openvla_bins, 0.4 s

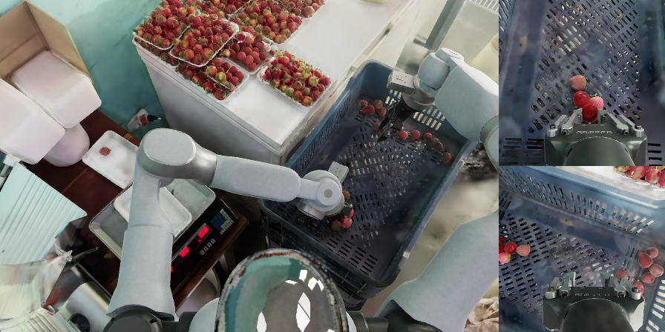R 381 -95 1187, -19 40 90, 27 -86 44, 44. L 268 129 1180, 38 24 89, 81 38 -45, 26. Camera 1277, -2 -44 -90

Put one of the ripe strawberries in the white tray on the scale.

128 128 128 128 128 128 111 121 111 86 128 128 128 62
